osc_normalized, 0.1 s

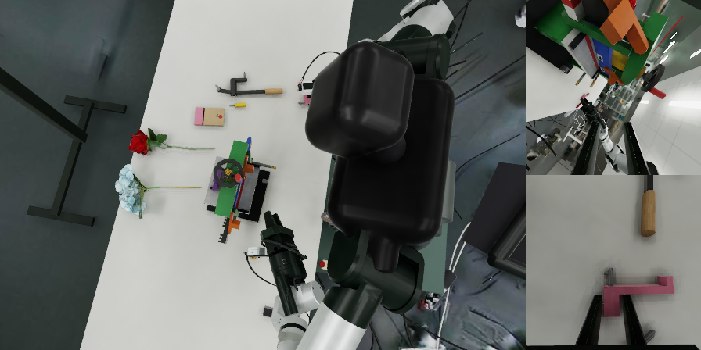R 137 -372 18, 47 18 -87, 35 -94 0, 25. L 190 125 243, 47 -85 -25, 51 3 86, 30. Camera 198 234 1250, 5 -22 -97, -98 -22 0

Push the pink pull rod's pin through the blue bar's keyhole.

[0.000, 0.002, -0.001, 0.000, 0.000, -0.004, 1.00, 0.000, 0.000, 0.000, 0.000, 0.000, 0.000, 0.31]
